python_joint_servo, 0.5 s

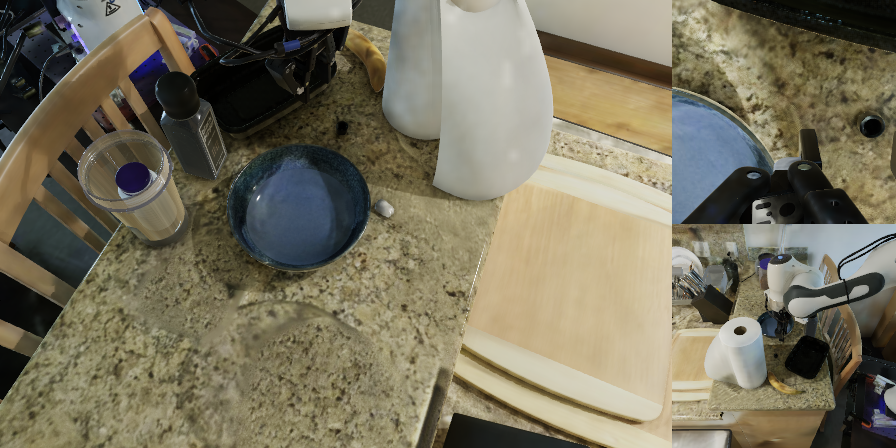R joints -9 7 10 -109 -1 114 -2, 585 11 118, -2 -1 -100, -6 100 0, 42. Camera 916 -320 641, -29 33 -90, 75 66 0
arm.servo_j([-0.151, 0.119, 0.180, -1.894, -0.022, 1.995, -0.038])
arm.gripper.move(0.042)

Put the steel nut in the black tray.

arm.servo_j([-0.131, 0.203, 0.205, -1.908, -0.041, 2.105, -0.130])
